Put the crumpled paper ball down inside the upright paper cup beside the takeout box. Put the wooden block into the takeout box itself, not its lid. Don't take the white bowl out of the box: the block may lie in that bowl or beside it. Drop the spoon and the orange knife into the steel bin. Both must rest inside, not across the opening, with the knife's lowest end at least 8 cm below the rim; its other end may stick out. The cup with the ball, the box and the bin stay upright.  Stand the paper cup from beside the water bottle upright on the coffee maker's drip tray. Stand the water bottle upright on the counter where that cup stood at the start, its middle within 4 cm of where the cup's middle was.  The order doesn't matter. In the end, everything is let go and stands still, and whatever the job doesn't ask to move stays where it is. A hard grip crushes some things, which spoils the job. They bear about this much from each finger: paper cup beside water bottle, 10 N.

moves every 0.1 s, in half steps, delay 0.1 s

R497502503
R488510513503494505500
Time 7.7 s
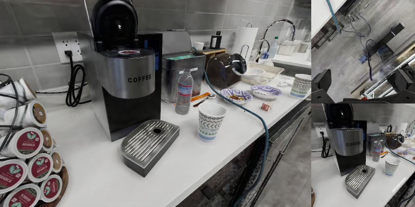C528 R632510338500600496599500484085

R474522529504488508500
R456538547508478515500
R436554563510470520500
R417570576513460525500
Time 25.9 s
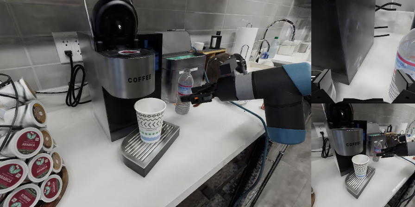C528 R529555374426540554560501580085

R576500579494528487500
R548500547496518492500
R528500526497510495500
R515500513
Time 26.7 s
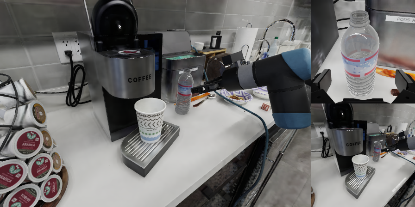C528 R541555387439547563572500570085

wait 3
R490506505
R482510511
R474514517
R466518521
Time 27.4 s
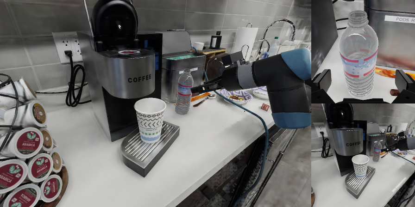C528 R541556388439547563572500570085

R463520524
R462522526
R462522526
R462522526
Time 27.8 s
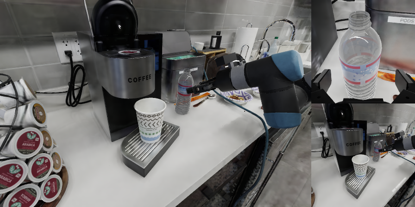C528 R537557390439547563572500570085

R470518522
R472518521
R475516519
R475516519
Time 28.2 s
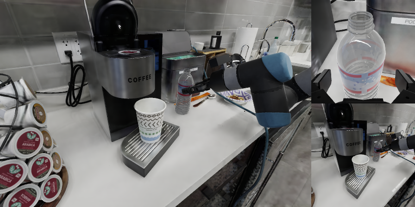C528 R534559393439547563572500570085

R477514518
R478512516
R481510513
R484510510
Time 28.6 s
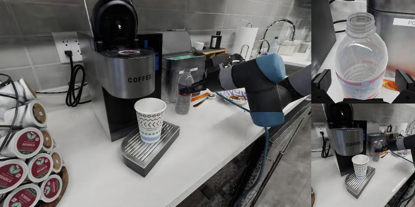C528 R532560396439547563572500570085

R487508506500500500460
R491508503500500500460
R493508502500500500460
R496506501
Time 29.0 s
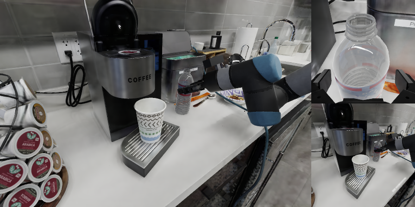C528 R530560397439547564572500569078

R496506501500498500460
R496504501500498500460
R496504499500498500460
R498504499500500500460
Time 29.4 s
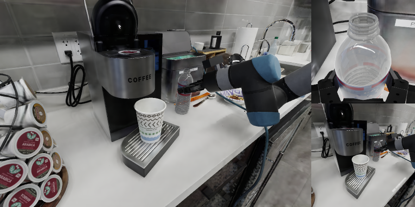C528 R530560397439547564572500570058

R499492497498500499460
R501480496
R501480496
R502468494
